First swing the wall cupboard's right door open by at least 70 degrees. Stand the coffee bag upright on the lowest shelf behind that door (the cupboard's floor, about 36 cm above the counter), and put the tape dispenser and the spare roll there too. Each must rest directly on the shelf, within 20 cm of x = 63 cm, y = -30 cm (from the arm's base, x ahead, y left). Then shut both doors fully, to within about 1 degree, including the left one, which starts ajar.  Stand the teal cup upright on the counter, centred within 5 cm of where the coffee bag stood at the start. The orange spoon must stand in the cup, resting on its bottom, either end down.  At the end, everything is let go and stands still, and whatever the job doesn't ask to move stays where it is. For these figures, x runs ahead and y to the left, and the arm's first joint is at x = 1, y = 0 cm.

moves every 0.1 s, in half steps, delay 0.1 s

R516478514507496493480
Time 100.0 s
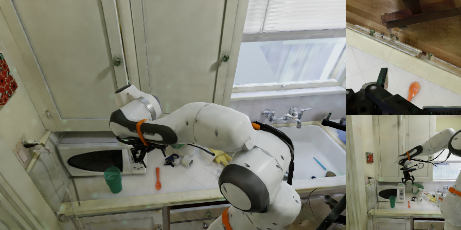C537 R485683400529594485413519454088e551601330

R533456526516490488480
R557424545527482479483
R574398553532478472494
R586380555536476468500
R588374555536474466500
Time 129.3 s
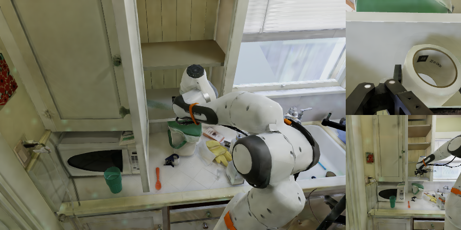C537 R518669485493584554401499489061e564603340

R501526557
R498520550
R497514544
R497512540504498497490
R498512538504498497490
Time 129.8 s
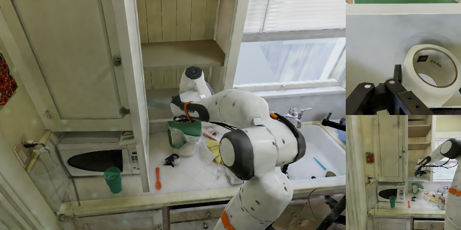C537 R518674491494584554400499492061e558603346

R498510534504498497490
R500508530504498498490
R501506528506496499490
R501506528506496499490
R501506526506498499490
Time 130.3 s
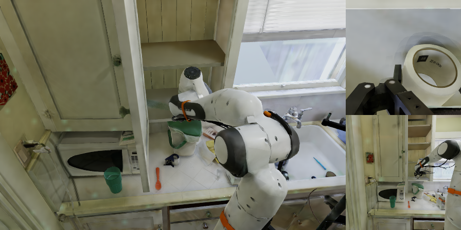C537 R517676494495584554400499491061e555603348

R501504524
R499502522
R500500520
R502500518
R502500518
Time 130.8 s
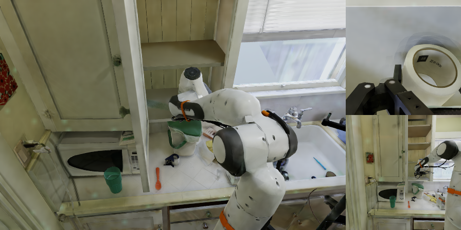C537 R517676495495584554400499491061e554603349

R502502516
R501502510
R499500506
hold
hold
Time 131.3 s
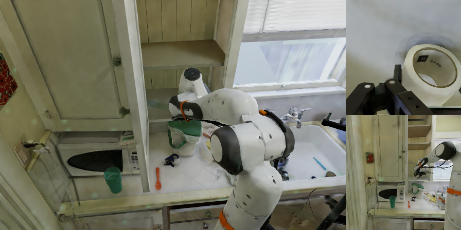C537 R517676497495583556400500491061e553603350

hold
hold
hold
R500500498498500500527
R500500498498500500527
R500500498498500500527
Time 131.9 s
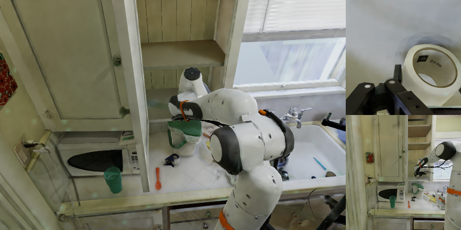C537 R517676497495583556400500491065e553603350

R500502496498500500520
R500504496498500500510
R500504496
R500504496
R500504496
R500504496
R500504496
R500502496
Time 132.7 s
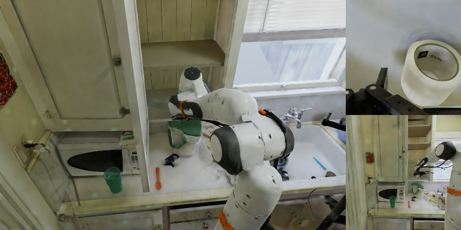C537 R517676497495583556400500491088e553603350

hold
R502486480
R504472462
R506448432
R509428404
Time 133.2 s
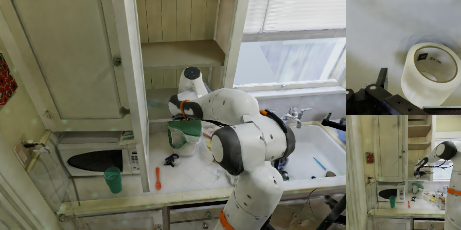C537 R517675496495584555400501490088e555603349

R517454391497494508500
R524486386494488513500
R530520387490484517500
R525526412493484511500
R520540420492482513492
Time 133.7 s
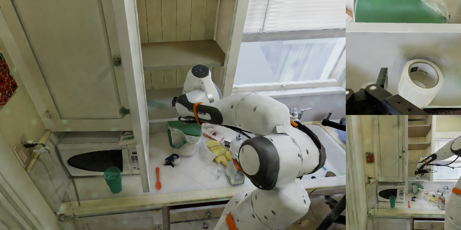C537 R520671478487586549401494484088e571604337

R513550425490478517492
R511562421487474521494
R505544438492480517500
R498552451496476518500
R491560461500472520500
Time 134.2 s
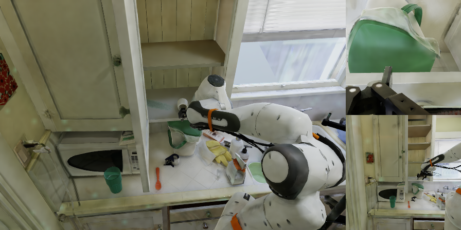C537 R524681468476588541404486474080e582607333

R488574466500468520500
R486584482506470519500e553526524
R483586494510470519500
R477586503514472518500
R479562506512478514500
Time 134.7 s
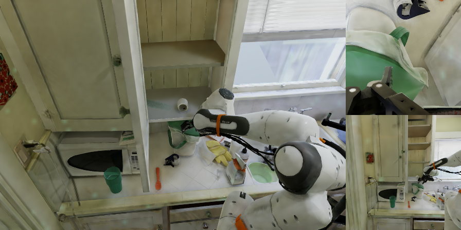C537 R523697464461586533413477457080e590611337

R479562508515482512500
R481562510517482512500
R480574512518482514500
R483560508515486512500
R483562508517486512500
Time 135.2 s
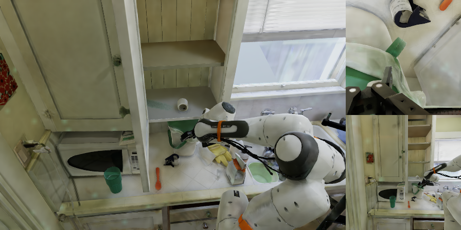C537 R521714465452582531421476443080e595615348

R481564510519486512500
R480574512523486513500
R481560510519488510500
R481562510521488509500
R480562512525486507500
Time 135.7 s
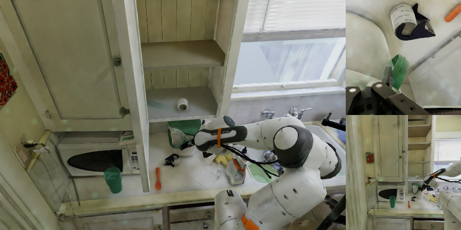C537 R519727465447578532427477436080e599621357

R482572514529486508500
R481558510525488507500
R479554510525488507500
R480546512528490505500
R482542514528490503500
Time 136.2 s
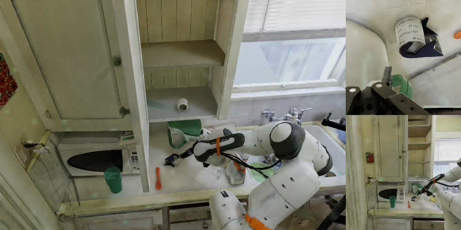C537 R518742466444575536433485427080e603629368

R482536512526492503500
R484528512524492503500
R486512514520496504500
R490504517518496504500
R492500519518498504500
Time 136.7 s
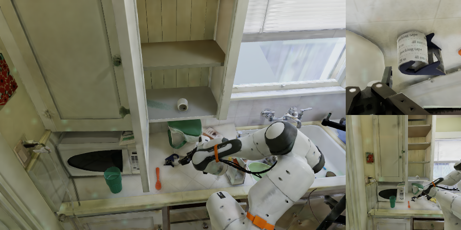C537 R517751465443572539437492423080e604635375

R492500519518498504500
R490502519518498504500
R490502517518498504500
R490502517517498506500
R490498517515498506500
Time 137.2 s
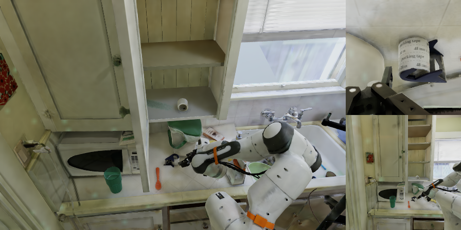C537 R516755465443571541439496421080e604638378

R492492517513500506500
R492486519513502506500
R492482517511502505500
R492482517511502505500
R494482515511502505500
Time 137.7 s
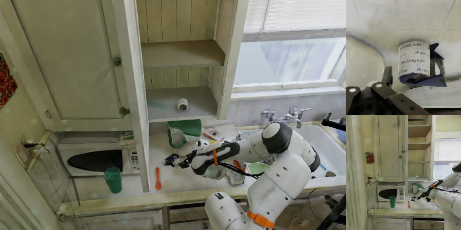C537 R516756466442570542440498420080e604640380

R494486513509502505500
R495492507505502505500
R496496503
R498498502
hold
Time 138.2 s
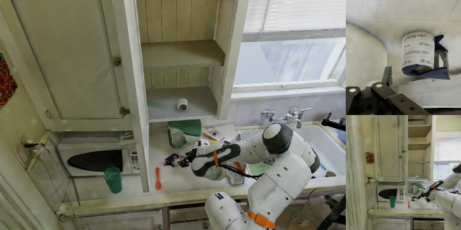C537 R515754467441567546439501421080e605642380

hold
hold
hold
R491514505
R480528512498502500500
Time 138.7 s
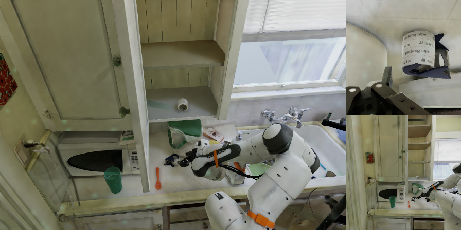C537 R515754468441567546439500421080e605643381

R469542523
R462550530498504500500
R462552534
R464552534
R474542529
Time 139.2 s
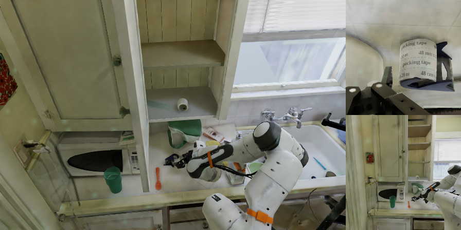C537 R509761471442567545439500421080e600646389

R483534524
R494524519
R498518516
R503512512
R503508508
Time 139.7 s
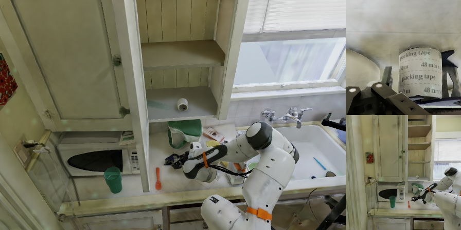C537 R506766473441567545438499421080e597651394

R503506506500502500460
R503504506502502498460
R503504506502502498460
R503504506500502498460
R502504504500500498460
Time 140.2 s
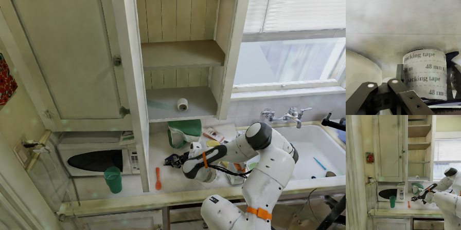C537 R506767474442567546437499422048e596652395

R500502502500500498460
R502502500500500498460
R502502500500500500460
R503482492
R504462484
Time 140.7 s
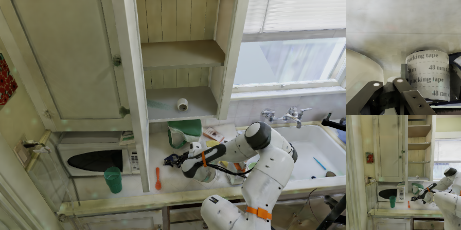C537 R506767475442567547437500422048e596651395

R505438476
R506416466
R510428467
R512452467
R509476471493500495490
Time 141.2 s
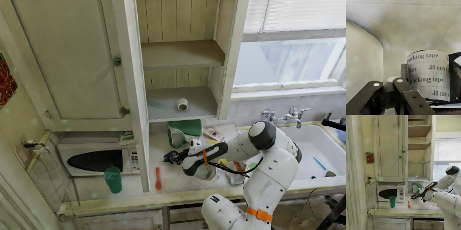C537 R506758474441565549437501422048e597647391

R505488474492500497490
R503490478492500499490e500476482
R500490480492500499490
R502490484
R505492489
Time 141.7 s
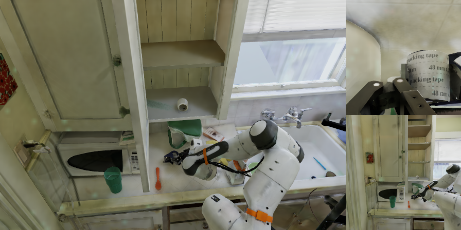C537 R506757472442566547437500422048e597644389

R505494495
R502498498
hold
hold
hold
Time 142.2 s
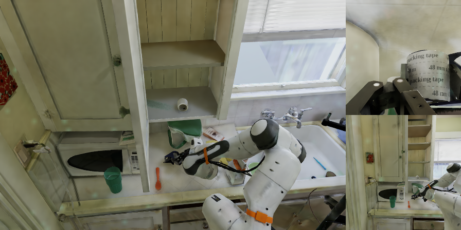C537 R507756470443568546437500422048e597641387

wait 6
R497482492
R496462479
R498432447
R506414416
R513392405498502498490
R516380401498504496490
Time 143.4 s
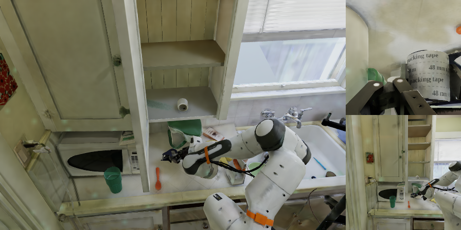C537 R503742465439564547437498422048e599635379

R515372423498504496490
R515372441499504494490
R512374467498506496490
R508372485500508496490
R505370495502510498490
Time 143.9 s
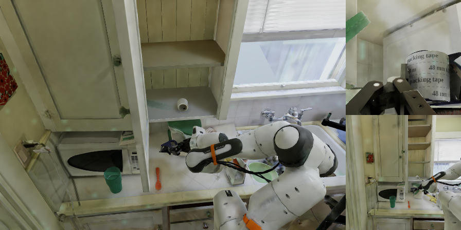C537 R503716457439562550435497424048e600621357

R500368500502510500490
R500368504502512502490
R499364508502516502490
R496360518500522504490
R495360526498526504490
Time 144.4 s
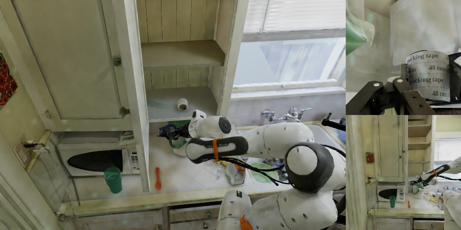C537 R501689459442559556429498429048e596614338

R487384557494536499490
R480410586493544495490
R473452606489546491490
R468488617488544486490
R470510619488542486490
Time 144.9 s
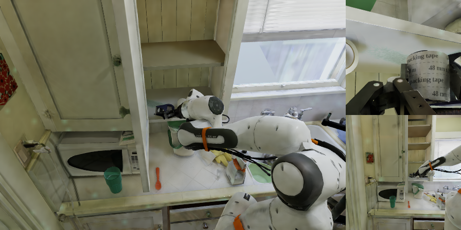C537 R497664469456559567415496448048e579606330

R473518622488540486490
R477518622490540487490
R483514607491534489490
R488518599495528489490
R491522594495522491490
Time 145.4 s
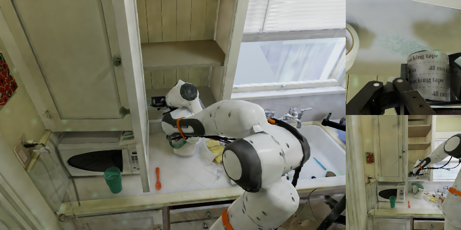C537 R491665484472565571406497465048e557602339

R496530584497516494490
R497536576499510494490
R496540566499506494490
R497538560500504496490
R498530550
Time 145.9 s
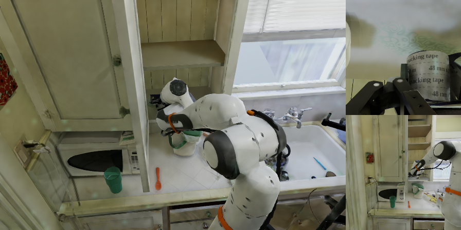C537 R488671496479568571404499472048e548603350

R501524546
R499518542
R499516538
R500516536
R500514532
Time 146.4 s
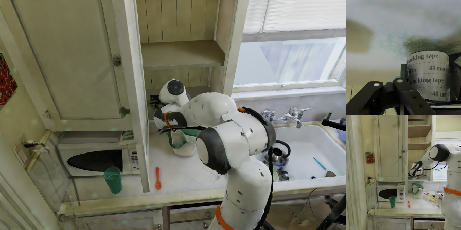C537 R487674501480568570404498474048e544605354

R502512530
R503512529
R503510527
R503510527
R505508523
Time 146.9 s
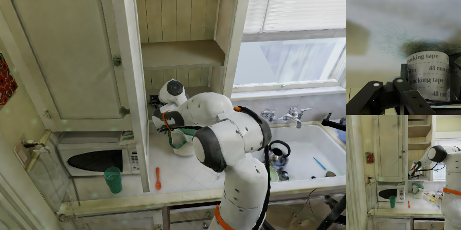C537 R487676503480568570404498474048e542606356

R506506521
R506506519
R506504519
R506504517
R506504515
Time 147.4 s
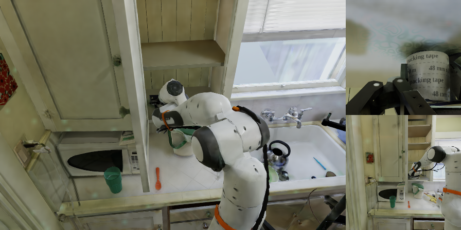C537 R487676504480568571404499473048e541606357

R503504510
R500502504
hold
R496498498
R498498498
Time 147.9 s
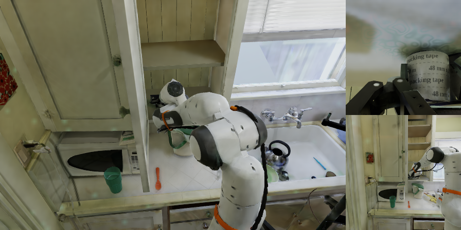C537 R487677506480567572404500473048e540607358

hold
hold
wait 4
R500500496500500500538
R500500496500500500538
R500500496500500500538
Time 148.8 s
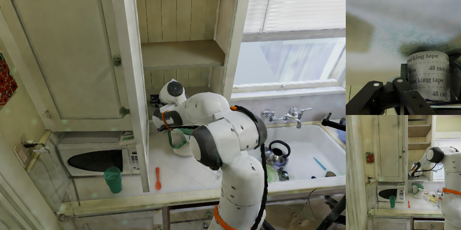C537 R487677506480567572404500473053e540607358

R500500498500500500529
R500500498500500500520
R500500498500500500510
hold
hold
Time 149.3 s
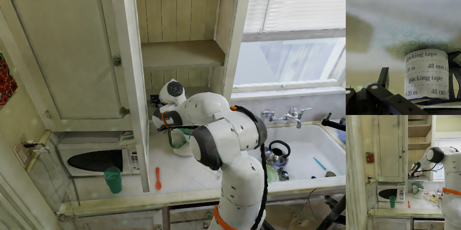C537 R487677506480567572404500473086e541606358

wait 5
R506486481
R511472461
R520452432
R527438409
R546448399492504499500
R561462396486506498500
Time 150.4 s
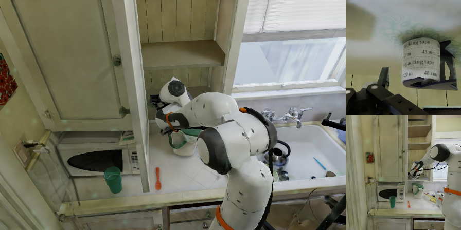C537 R488669499479565573404500472086e546604352

R570474400484506498500
R553490424486504498500
R560506435484506498476
R567520442480506498476
R579528443478506497479
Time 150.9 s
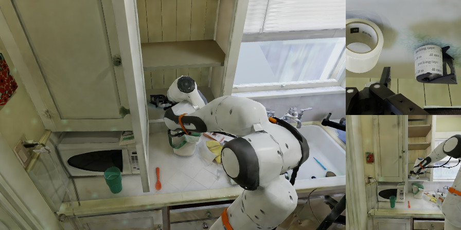C537 R499664486481570569403498476078e559602339

R564522453482504498490e531502459
R564524453480504498500e527502459
R568528454478504497500
R578534453476506497500
R565526461482504498500
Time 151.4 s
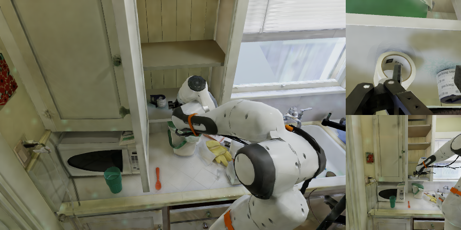C537 R512669479484577561402496480062e565602333

R569528464480506500500
R573532462478506499500
R581538461476506499500
R566530468480504500500
R568530470480504500500
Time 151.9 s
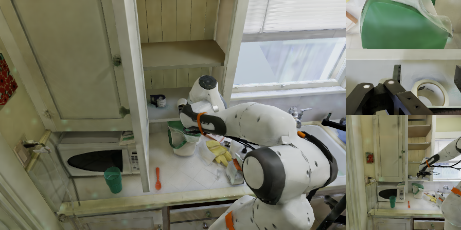C537 R525675473488584553401495485062e569603329

R570532468480506500500
R580536467478506499500
R566528474482504500500
R568530474482504502500
R570532474480504502500
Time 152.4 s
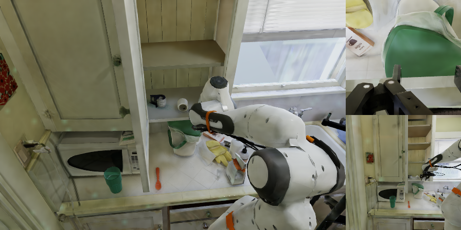C537 R538682469490589544401494489062e572604327

R580538473478504501500
R565528480482502502500
R568528484482502502500
R572530486482502502500
R582536490480504502500
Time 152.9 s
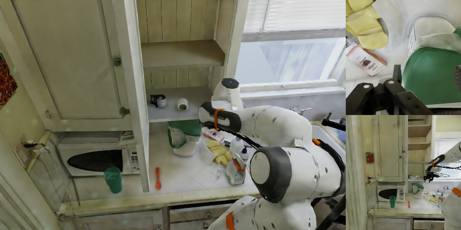C537 R550689465490593535401492492062e574604328

R567526496484504500500
R570528504484502500500
R573530509484500500500
R583536512482500502500
R567528514484500500500
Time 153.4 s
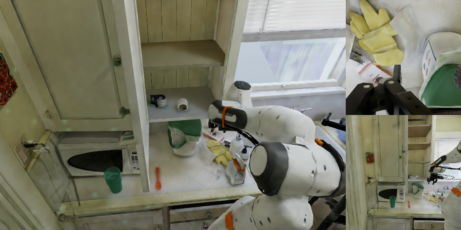C537 R565697463488596526401489494062e574604331

R566528520486500500500
R565528526488498501500
R575534531488496503500
R565526528488496501500
R569526530494496501500
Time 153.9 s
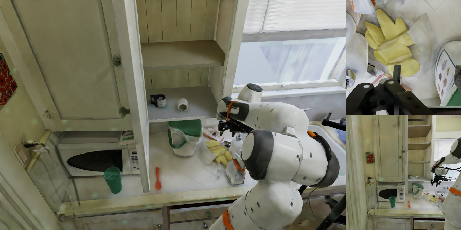C537 R577704464485597521401486494062e571604338

R571528533498494504500
R579534534499492506500
R569526528500494502500
R571524527514492504500
R567524526525490507500
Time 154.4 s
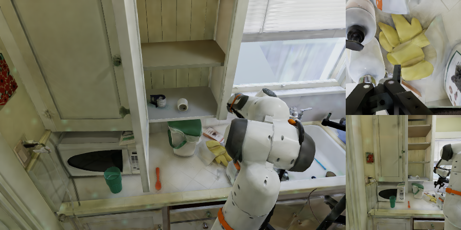C537 R590711468477595522403479491062e562604350

R557520515537488512500
R556514505545490513500
R541508493549492514500
R528502485553492514500
R516498470555492513500
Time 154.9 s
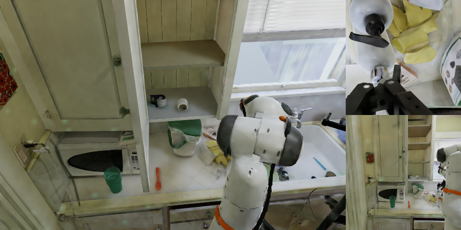C537 R597716468467585540406473479062e560605354

R509496457557492511500
R502494436552492504500
R497492423547494497500
R492488416543494493500e595516330
R487482420538496488500e572522335
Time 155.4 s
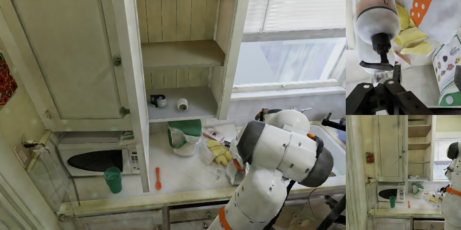C537 R599721456463572558408479468062e571604340

R490478428532498486500
R493478441526500485500
R498480451520500486500
R501482460516502488500
R505484474511502489500
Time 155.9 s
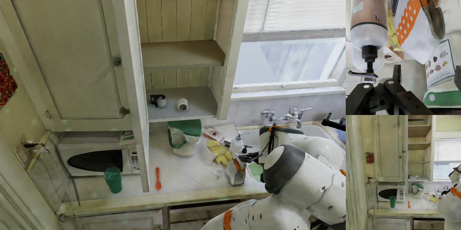C537 R597721443466566567408490463062e579607319

R509486477509502489500
R510488481507502489500
R513488479505502489500
R513490479505502491500
R515490478505502491500
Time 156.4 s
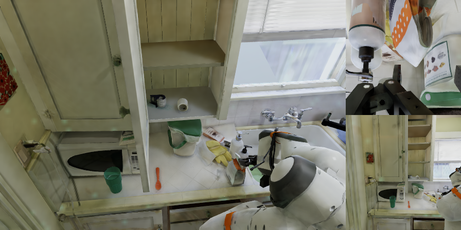C537 R595722439468565569407494463062e580609312

R515490478505500489500
R516490482505500491500
R516488488505502491500
R517488492505502493500
R517488494503502492500e487500488
